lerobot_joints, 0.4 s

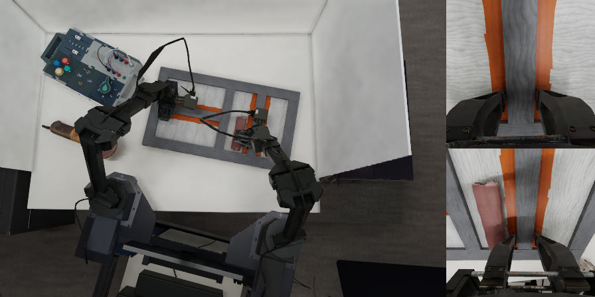R joints 26 23 32 -2 36 27, 303 -143 31, -2 -1 -100, 2 -100 1, 36. L joints -14 29 19 0 43 74, 381 203 28, -3 0 -100, -100 -2 3, 36. Camera 85 -73 1202, 15 3 -99, 22 -98 0
{"right_j1.pos": 25.9, "right_j2.pos": 22.7, "right_j3.pos": 31.9, "right_j4.pos": -1.8, "right_j5.pos": 36.4, "right_j6.pos": 26.7, "right_grip.pos": 53, "left_j1.pos": -13.5, "left_j2.pos": 29.4, "left_j3.pos": 19.0, "left_j4.pos": -0.3, "left_j5.pos": 42.8, "left_j6.pos": 74.5, "left_grip.pos": 53}

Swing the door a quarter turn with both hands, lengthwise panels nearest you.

{"right_j1.pos": 23.7, "right_j2.pos": 22.8, "right_j3.pos": 29.6, "right_j4.pos": -1.3, "right_j5.pos": 37.5, "right_j6.pos": 18.8, "right_grip.pos": 0, "left_j1.pos": -14.5, "left_j2.pos": 26.8, "left_j3.pos": 23.9, "left_j4.pos": 0.1, "left_j5.pos": 39.4, "left_j6.pos": 68.2, "left_grip.pos": 0}
